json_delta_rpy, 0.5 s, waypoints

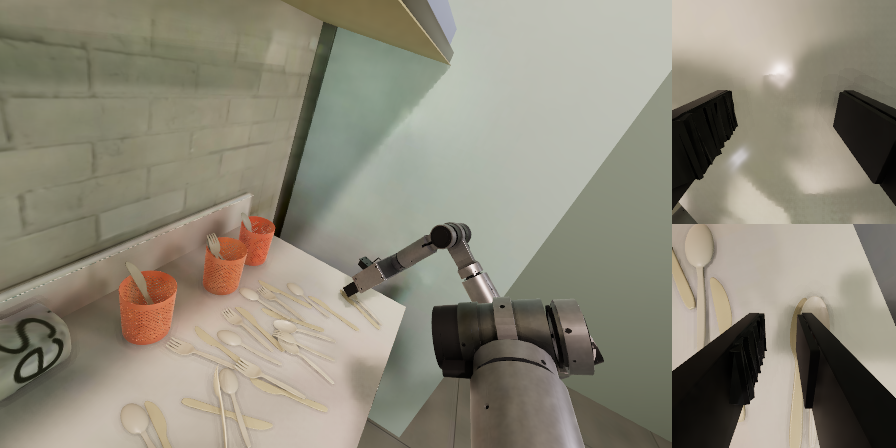R 530 -662 57, 47 -1 -88, -2 -100 0, 22. L 409 448 41, -27 3 -96, 96 -5 -27, 72. Base. Head -50 36. Camera 239 -31 575, 49 -74 -46, -70 -64 30

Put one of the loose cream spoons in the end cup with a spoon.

{"right": {"position": {"x": -27.8, "y": -34.1, "z": -25.4}, "rotation": {"roll": 0.1, "pitch": 11.4, "yaw": -0.4}}, "left": {"position": {"x": 0.0, "y": -0.1, "z": 0.0}}, "head": {"pan": 0.1, "tilt": 0.0}}
